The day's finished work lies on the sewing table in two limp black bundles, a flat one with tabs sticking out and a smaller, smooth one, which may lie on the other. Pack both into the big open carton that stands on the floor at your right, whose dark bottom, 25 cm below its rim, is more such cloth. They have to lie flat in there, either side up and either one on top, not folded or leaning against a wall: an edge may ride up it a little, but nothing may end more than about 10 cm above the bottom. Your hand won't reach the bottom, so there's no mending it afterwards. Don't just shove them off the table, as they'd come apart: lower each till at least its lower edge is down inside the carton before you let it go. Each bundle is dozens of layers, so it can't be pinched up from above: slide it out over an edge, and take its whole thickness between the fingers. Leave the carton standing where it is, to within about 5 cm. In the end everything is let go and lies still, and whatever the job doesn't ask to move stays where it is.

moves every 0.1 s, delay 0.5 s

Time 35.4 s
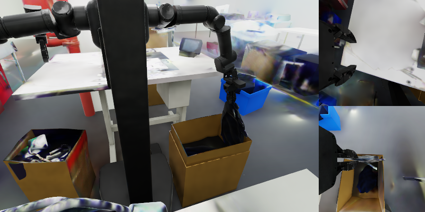C531 R638663523531595497409529470008e579526513 L319581521491600496548500413086e326524440

R505500498
R502499498
R502498499
R502498499
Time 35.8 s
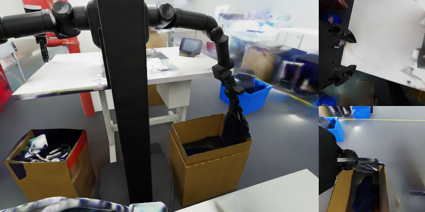C531 R647669526545589503415544472008e577537510 L319581521491600496548500413086e326524440

R501499499
R501499500
hold
hold
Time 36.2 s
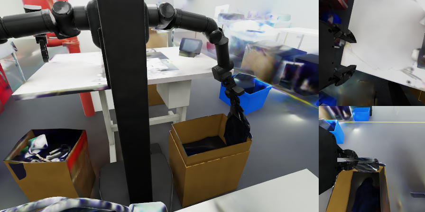C531 R648669526546589503415545473008e577539508 L319581521491600496548500413086e326524440

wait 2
R497506502
R495513504500500498494
R486523506501501497494
R479530508502501497494
R471530504
R466527498
R457529493
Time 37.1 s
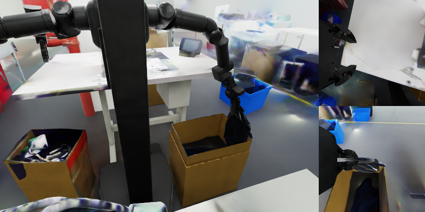C531 R648670526548588502416547472007e576541508 L319581521491600496548500413086e326524440

R455529490
R458526490
R461524490
R462525489
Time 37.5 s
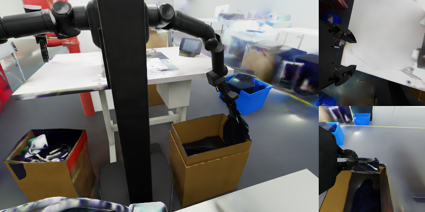C531 R641679527553585503419552473007e573549507 L319581521491600496548500413086e326524440

R462525489
R463525490
R463525490
R463526490
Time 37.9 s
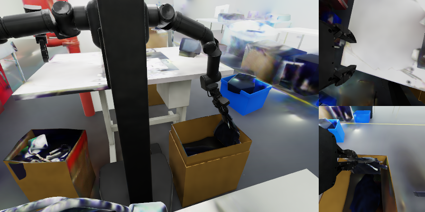C531 R626689523552585504418551473007e570553505 L319581521491600496548500413086e326524440

R464525491
R464526491
R464526491
R464526492
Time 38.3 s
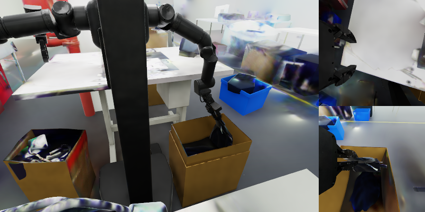C531 R613698518551586503418550473007e566560502 L319581521491600496548500413086e326524440

R463527492
R462525494
R466521496
R477515499
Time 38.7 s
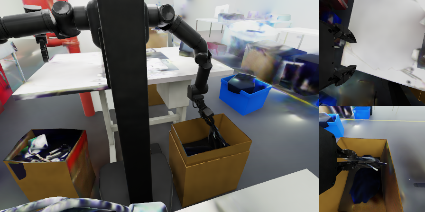C531 R601707514552585503418551473007e559568500 L319581521491600496548500413086e326524440

R480512500
R485508501
R487506502
R489505502
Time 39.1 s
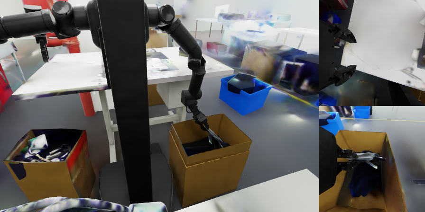C531 R592714510552585503419551473007e552575499 L319581521491600496548500413086e326524440

R489505502
R488505502
R491503503
R492503503
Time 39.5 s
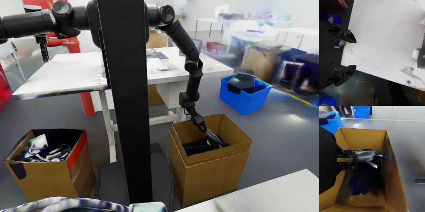C531 R590716510553585503419551473007e548577499 L319581521491600496548500413086e326524440

R493503503
R494502503
R494502502
R495502502
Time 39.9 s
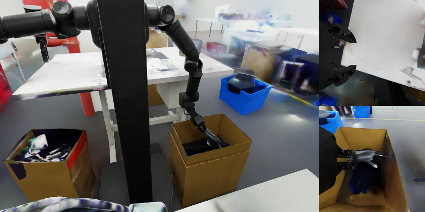C531 R588717510552585503418551473007e548577499 L319581521491600496548500413086e326524440

R495502502
R495502502
R496502502501500500540
R496502502501500500540
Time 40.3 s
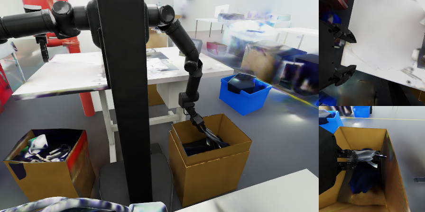C531 R588717510552586503418550473007e548578499 L319581521491600496548500413086e326524440

R497501501501500500540
R500499500500500500540
R500500499500500500540
R501500497500500500540
R500500497500500500538
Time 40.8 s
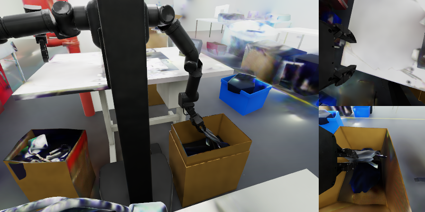C531 R586718510551586504418550473031e548578499 L319581521491600496548500413086e326524440

R499500498500500500525
R499500500500500500514
R500500500500500500505
hold
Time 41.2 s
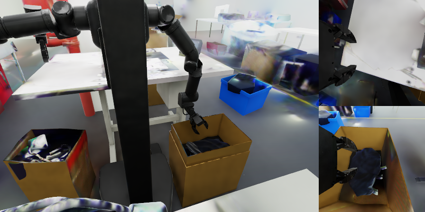C531 R587717511551586504418550474080e548578499 L319581521491600496548500413086e326524440

hold
hold
hold
hold
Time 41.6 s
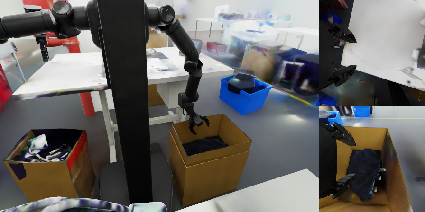C531 R587717510551586504418550473106e549576498 L319581521491600496548500413086e326524440

hold
R500489500499500503500
R500479500498500507500
R503459500496499512500
R500446498495499516500
R502438499495498517500
R500439498494498518500
R500449497495499515500
R503458498496499511500
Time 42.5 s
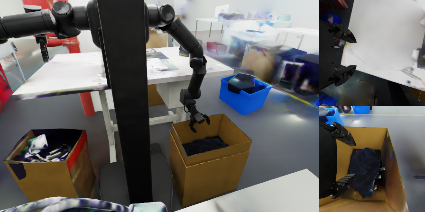C531 R586709510542591501413541473106e560565500 L319581521491600496548500413086e326524440

R500472496497499507500
R502481498498499504500
R499491497499499503500
R502497498
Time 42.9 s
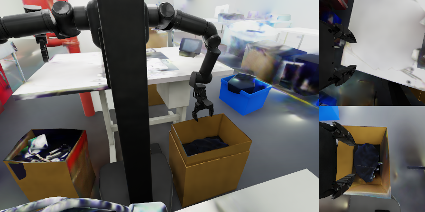C531 R586686511519598495406517470106e576541506 L319581521491600496548500413086e326524440

R500500498
R500500498
hold
hold
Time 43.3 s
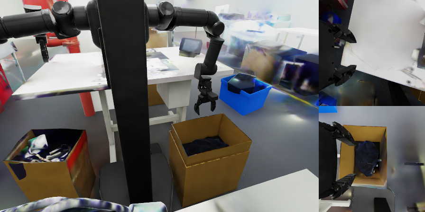C531 R586678510512599492405509469106e579529511 L319581521491600496548500413086e326524440

hold
hold
hold
hold
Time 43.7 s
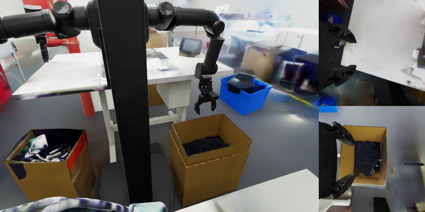C531 R586678510511599492405508469106e579529511 L319581521491600496548500413086e326524440

hold
hold
hold
hold
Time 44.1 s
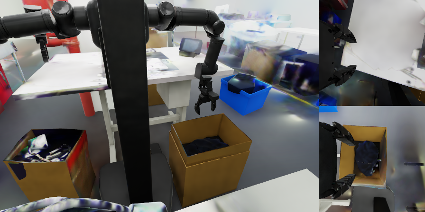C531 R586678510511599492405508468106e579529511 L319581521491600496548500413086e326524440

hold
hold
hold
hold
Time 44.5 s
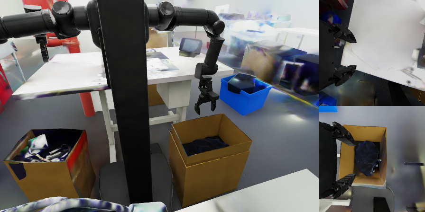C531 R586678510511599492405508468106e579529511 L319581521491600496548500413086e326524440

done
